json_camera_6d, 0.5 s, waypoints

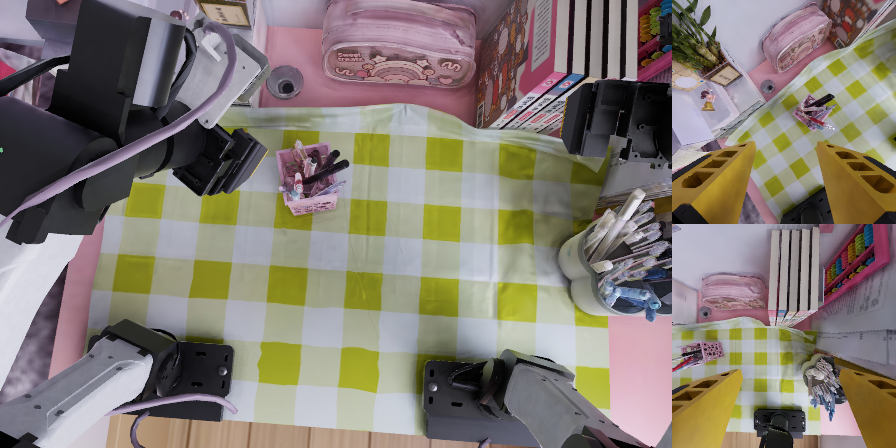R 280 -97 514, 2 -28 96, 100 7 0, 94. L -116 -100 563, 29 -25 93, 77 64 -7, 61. Camera 801, 0 -21 -98
{"right": {"position": [0.280, -0.097, 0.514], "rotation": [0.068, -0.958, -0.280, 0.998, 0.070, 0.002], "gripper": 0.094}, "left": {"position": [-0.116, -0.100, 0.563], "rotation": [0.571, -0.732, -0.372, 0.769, 0.636, -0.071], "gripper": 0.061}}

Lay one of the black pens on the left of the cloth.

{"right": {"position": [0.280, -0.097, 0.514], "rotation": [0.068, -0.958, -0.280, 0.998, 0.070, 0.002], "gripper": 0.094}, "left": {"position": [-0.015, -0.083, 0.600], "rotation": [0.803, -0.388, -0.453, 0.412, 0.910, -0.049], "gripper": 0.061}}
